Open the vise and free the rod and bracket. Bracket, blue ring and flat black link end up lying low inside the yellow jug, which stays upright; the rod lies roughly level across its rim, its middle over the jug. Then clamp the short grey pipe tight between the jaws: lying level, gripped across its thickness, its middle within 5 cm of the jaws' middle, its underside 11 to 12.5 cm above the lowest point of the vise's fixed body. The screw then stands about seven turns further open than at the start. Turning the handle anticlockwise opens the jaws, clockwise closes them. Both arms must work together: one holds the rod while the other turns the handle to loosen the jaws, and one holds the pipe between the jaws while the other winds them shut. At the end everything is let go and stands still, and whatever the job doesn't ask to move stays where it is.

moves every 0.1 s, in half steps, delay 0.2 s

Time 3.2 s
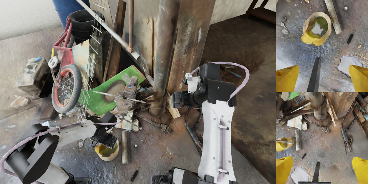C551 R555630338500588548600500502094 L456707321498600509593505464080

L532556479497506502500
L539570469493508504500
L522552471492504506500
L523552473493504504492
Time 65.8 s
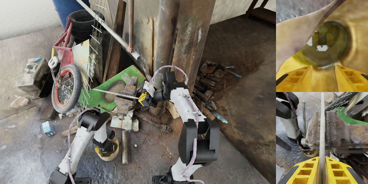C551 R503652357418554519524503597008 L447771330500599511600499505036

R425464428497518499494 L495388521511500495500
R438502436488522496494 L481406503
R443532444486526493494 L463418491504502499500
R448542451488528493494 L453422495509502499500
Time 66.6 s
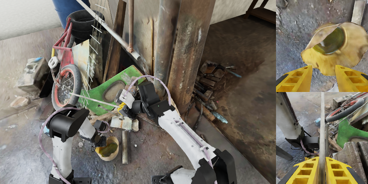C551 R477645338419552528531497595008 L439742332501599517600498508036

R474570469496534493494 L438442484510506501500
R478570471496534493494 L437444485512506499500
R481572475497534495494 L437446482512508499500
R486572478498534494494 L439448481512508499500
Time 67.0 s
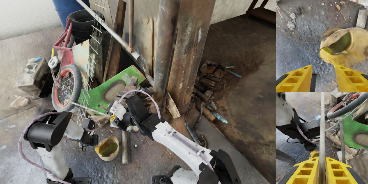C551 R468656330423555533538499592008 L427732331499597523599498510036

R488578482498534494494 L441448480513508501500
R491586482497534492494 L441450477514508503500
R495594482497536492494 L444454475514508503500
R498594482497536492494 L447456475514508503500
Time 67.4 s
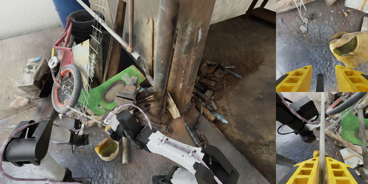C551 R462666324426555539546500589008 L414724330498596530599499512036

R502590484500536493494 L449458474514508503500
R507590488500538493494 L464466478514508503500
R510590486503538493494 L478474481511510502500
R514590486503540493494 L487482480507510500500
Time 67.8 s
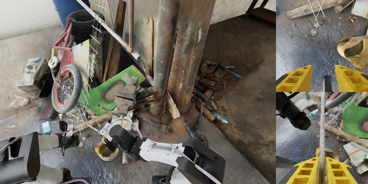C551 R458679318430557543552501585008 L404717327495593536599500515036

R522590486503540493494 L496490483503508498500
R527586489504542495494 L507496488503508498500
R529584493505544497494 L513500491502506496500
R532584493508544497494 L513500491502504496500
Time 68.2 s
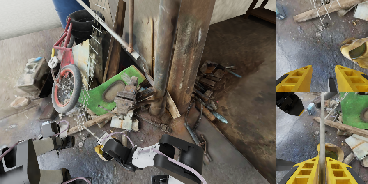C551 R456695313436559550562502578008 L398713326493591540599502514036

R537584494508542497494 L511500491
R541582497509542496494 L511500491
R542580501511542498494 L511500491
R538576503513540501494 L512500492
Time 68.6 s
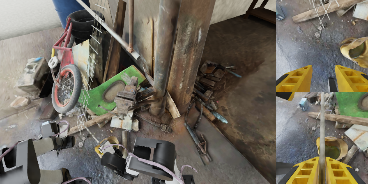C551 R455708309442560556571502571008 L398713326494591540599501513036

R532570505514540503494 L511500491
R524566510515536504494 L512500492
R518562512517534508494 L512500492
R519564514517532508494 L511500491
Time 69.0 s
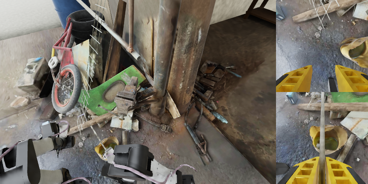C551 R460727305453562563580500560008 L398713326494591540599501513036

R522560514515528504494 L512500492
R522550514515524504494 L512500492
R517536515515522504494 L511500491
R518526512517518503494 L511500491
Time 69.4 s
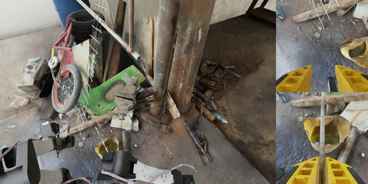C551 R460741305457560568585501553008 L398713326494591540599501513036

R518518512516516502494 L512500492
R519504514517514501494 L512500492
R518500512514514500494 L512500492
R516500513514514500494 L511500491
